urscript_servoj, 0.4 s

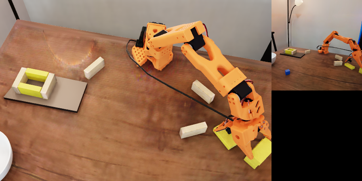R joints -51 42 -31 44 96, 215 270 44, 37 41 -83, 79 -61 6, 56. Camera 529 74 700, -52 -11 -84, -21 98 0
servoj([-0.8963, 0.7406, -0.5365, 0.7639, 1.6743])
rq_move(129)

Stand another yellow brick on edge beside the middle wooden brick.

servoj([-0.8514, 0.6067, -0.4447, 0.8029, 1.5950])
rq_move(220)
